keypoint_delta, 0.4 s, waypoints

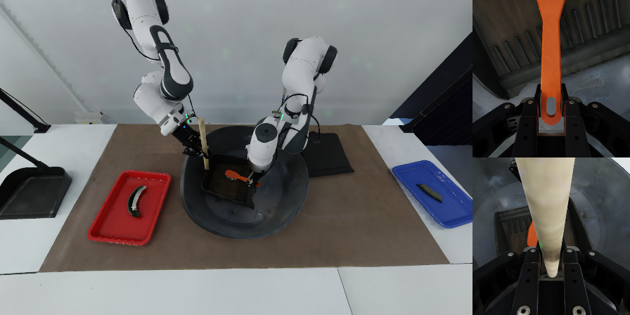R -106 594 441, 69 65 -33, -44 1 -90, 21. L 105 729 375, 1 100 0, 54 -1 84, 24. Camera 803, 2 81 58, 100 -3 0

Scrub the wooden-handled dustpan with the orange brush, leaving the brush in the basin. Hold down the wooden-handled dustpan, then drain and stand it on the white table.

R499502501490502481508502518 L452499525482500482514499519
